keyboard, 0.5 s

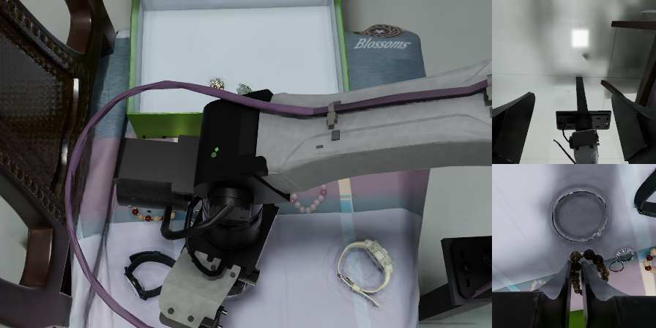R -5 655 159, -5 97 -23, -93 4 35, 10. L -500 398 366, -1 89 45, 100 -2 5, 87. Camera 698, 0 93 36, 100 0 0

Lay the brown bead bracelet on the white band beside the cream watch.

R> d67 f6 s32 q20 x7
